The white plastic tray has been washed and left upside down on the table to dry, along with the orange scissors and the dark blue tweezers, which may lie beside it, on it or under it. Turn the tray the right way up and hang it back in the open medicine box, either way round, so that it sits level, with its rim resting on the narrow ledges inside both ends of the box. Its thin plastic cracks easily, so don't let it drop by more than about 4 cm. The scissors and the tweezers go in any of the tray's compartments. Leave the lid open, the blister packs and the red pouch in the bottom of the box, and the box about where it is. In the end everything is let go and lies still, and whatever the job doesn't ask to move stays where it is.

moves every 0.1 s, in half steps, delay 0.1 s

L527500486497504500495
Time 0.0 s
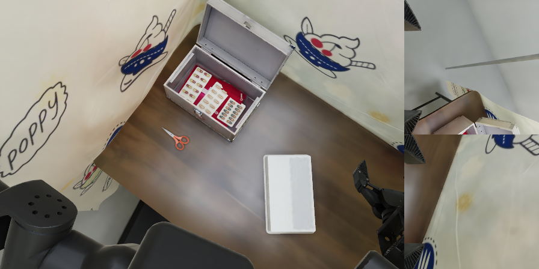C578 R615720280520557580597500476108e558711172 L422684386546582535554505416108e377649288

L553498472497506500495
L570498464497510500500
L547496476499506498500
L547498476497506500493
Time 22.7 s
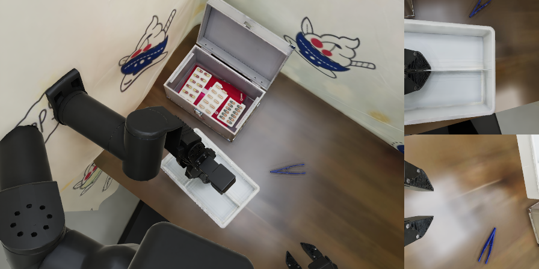C578 R562745224475585547587498550039e601611177 L505734271526593474429500429002e414672305

L500496500
L503496500
L503496500
L501496502
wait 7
L501500529499498498499
L500500559499496498499
L497500578501492502499
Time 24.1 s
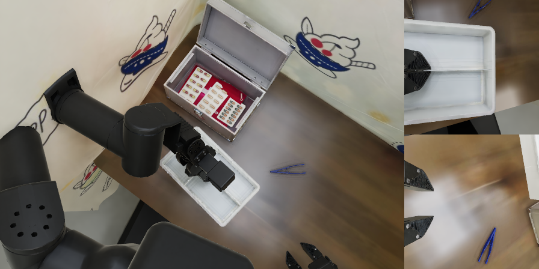C578 R562745224475585547587498550039e601611177 L505733274527592473429500429002e412671305

L499500577501492502499
L500500579502492499499
L499500577502494499499
L497500576501494502499
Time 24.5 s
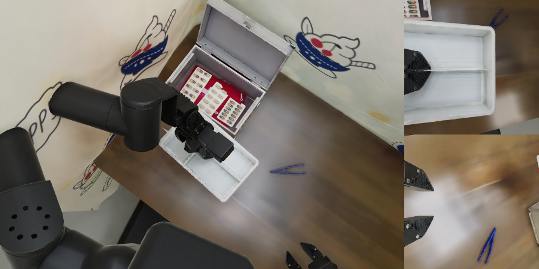C578 R562745224475585547587498550039e601611177 L505733289528592474432500426002e407667305

L497500578501494502499
L499502577500494500499
L497502576500492500499
L499500577503492500499
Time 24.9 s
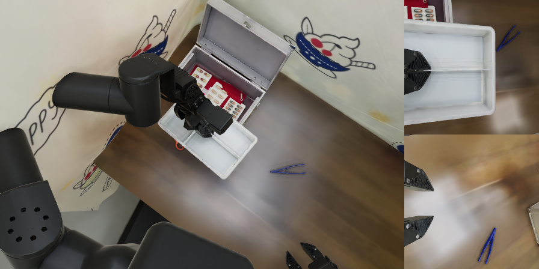C578 R562745224475585547587498550039e601611177 L504733303529592475435500424002e406664305

L499500577503494500499
L502500575500494500499
L505500575
L508500573502496499499
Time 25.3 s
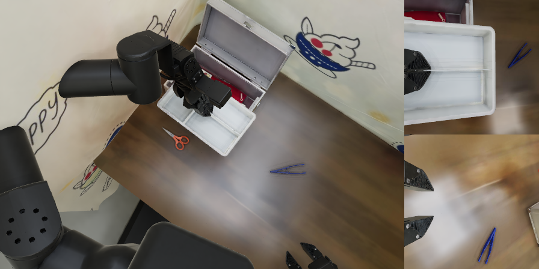C578 R562745224475585547587498550039e601611177 L504733318529593476438500422002e407663306

L518502570
L529504565500496500499
L532506558
L520506538
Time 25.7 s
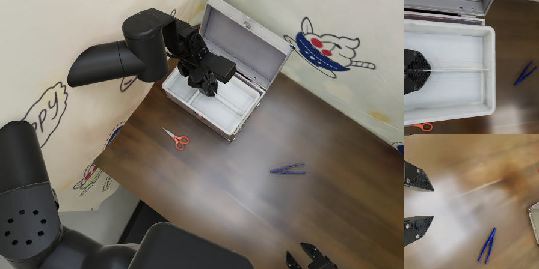C578 R562745224475585547587498550039e601611177 L507733330530593477440500420002e412663308

L509520516
L505532504
L504538499
L502534499
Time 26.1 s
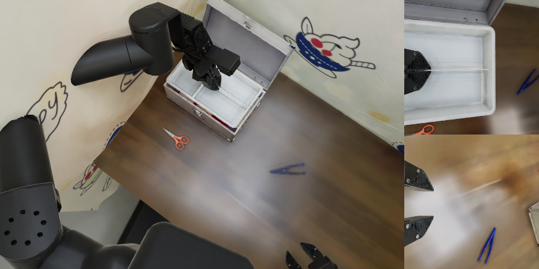C578 R562745224475585547587498550039e601611177 L510737336531593478440501420002e417664309

L502526499
L502522499
L502520499
L502520499
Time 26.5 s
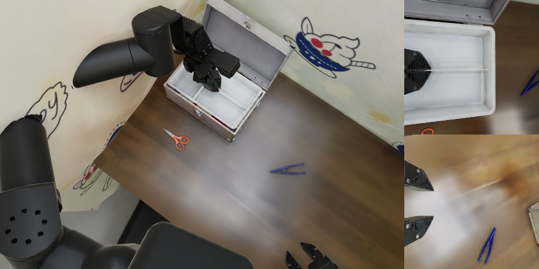C578 R562745224475585547587498550039e601611177 L510741336531593478440501420002e418666308

L502520499
L503520498
L502514499
L500508497
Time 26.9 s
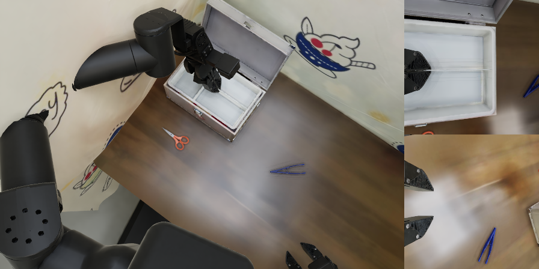C578 R562745224475585547587498550039e601611177 L510743337531593478440500420002e418667308

L500506497
L500506497
L500504497
L500504497
L502504496
L500504497
L500504497
L500504497
L500504497
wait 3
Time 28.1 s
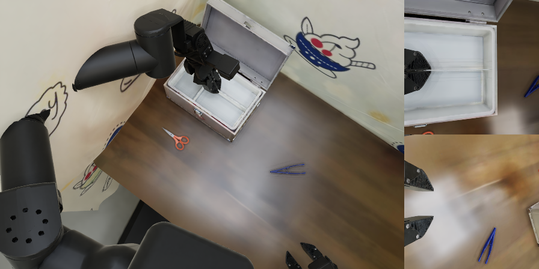C578 R562745224475585547587498550039e601611177 L510744336530593478440500420002e419667308

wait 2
L500500500497500502499
L497502500493500505499
L498504501493500505499
L500506503
L502504503
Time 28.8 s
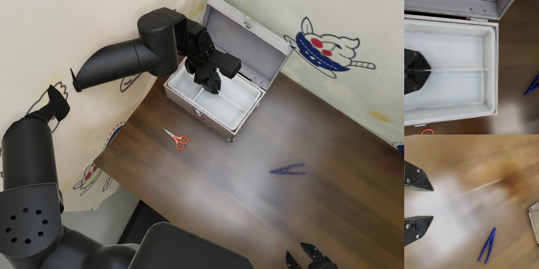C578 R562745224475585547587498550039e601611177 L510745336528593475440496420002e421668309

L503502505
L502506503
L501508502503500498499
L498510501507500495499
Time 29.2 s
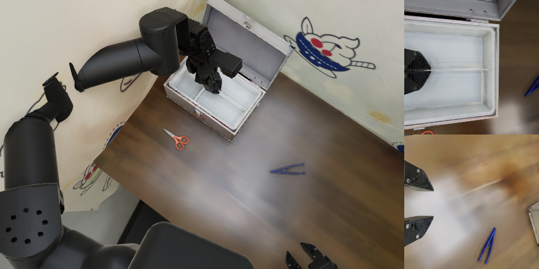C578 R562745224475585547587498550039e601611177 L511746336528593475440496420002e422668309

L496510498507500495499
L496504498
hold
hold
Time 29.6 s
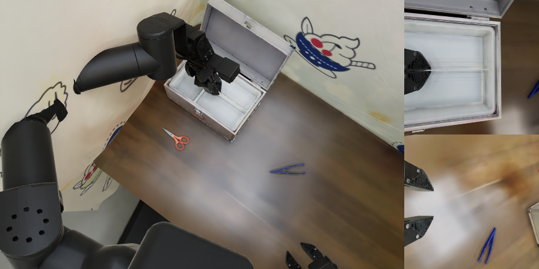C578 R562745224475585547587498550039e601611177 L511748336530593478440501420002e420669308

hold
L497500502500500500529
L497500502500500500529
L500454500499498498524
L502408496498498497509
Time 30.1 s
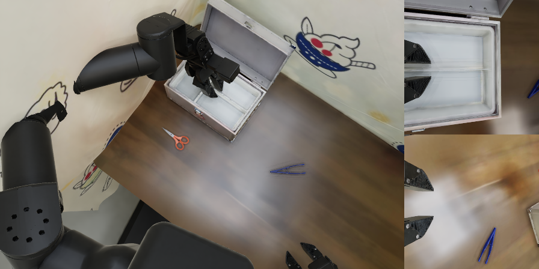C578 R562745224475585547587498550039e601611177 L510747336530593477440500420024e419668308

L524412478495490486500
L536448457490484480500
L525482455490488485500
L525488455490486483500
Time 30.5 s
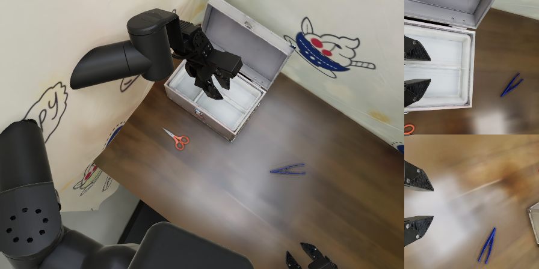C578 R562745224475585547587498550039e601611177 L515734330540588475446501416029e415666307

L534486448488482477500
L523492457490488483500
L526498457494488485505
L534498451494482482505
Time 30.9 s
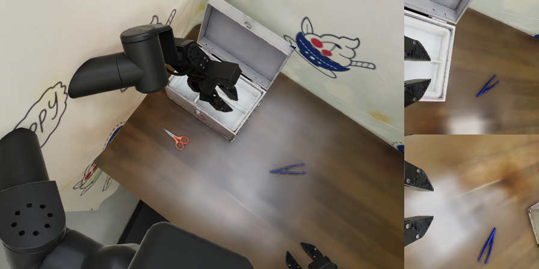C578 R562745224475585547587498550039e601611177 L521732321554580475455502411029e410671304

L532498445491486484500
L531508451493486490500
L538518450497482492500
L545522436497484492500
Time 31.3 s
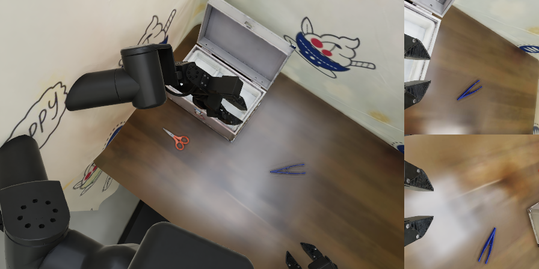C578 R562745224475585547587498550039e601611177 L528733312564574480467503406033e409676301

L530514456497492495500
L531518461496492498500e523540481
L538526463500486500500e535548477
L547534442498486501500
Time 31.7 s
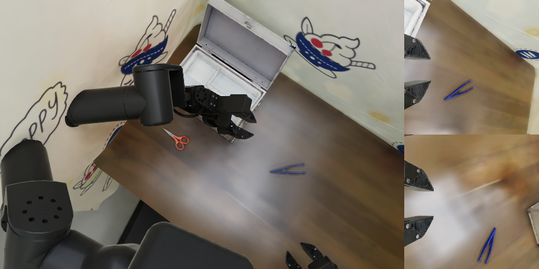C578 R562745224475585547587498550039e601611177 L535737304568572486476503403033e412684297

L529520462498492501500
L530522463497494502505
L536534467499488506505
L544542449497488507500
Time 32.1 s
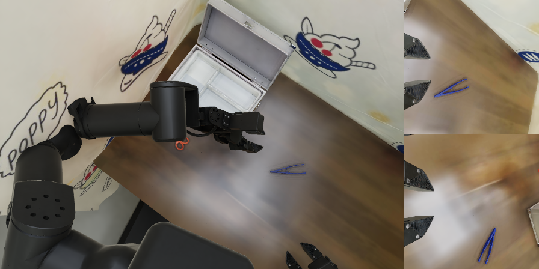C578 R562745224475585547587498550039e601611177 L542742296567573491484503401035e420692293

L529528465498492504500
L527530466497492507500
L533542467500490510500
L542542453497490510500
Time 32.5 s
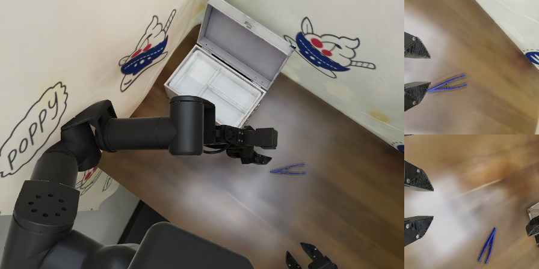C578 R562745224475585547587498550039e601611177 L549749290564576496491502400037e430699288

L528532467497492507500
L523528474497494507500
L520528483500494507500
L521524478499496506500e533502491
